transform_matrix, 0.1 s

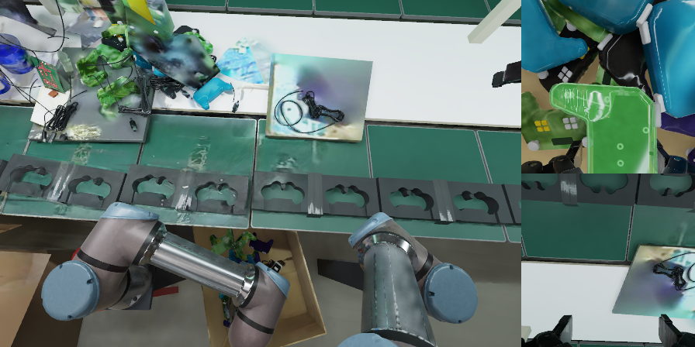R 373 -458 1180, 50 0 -87, 1 100 0, 88. L -51 -40 114, 0 0 -100, 93 37 0, 73. Camera 78 4 1507, 33 0 -94, 1 -100 1
right matrix: -0.868 0.006 0.497 0.373 0.005 1.000 -0.004 -0.458 -0.497 -0.001 -0.868 1.180; gripper: 0.088
left matrix: -0.373 0.928 -0.002 -0.051 0.928 0.373 -0.001 -0.040 0.000 -0.002 -1.000 0.114; gripper: 0.073

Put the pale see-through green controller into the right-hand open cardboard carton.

left matrix: -0.374 0.927 -0.002 -0.048 0.927 0.374 -0.002 -0.047 -0.001 -0.002 -1.000 0.102; gripper: 0.039
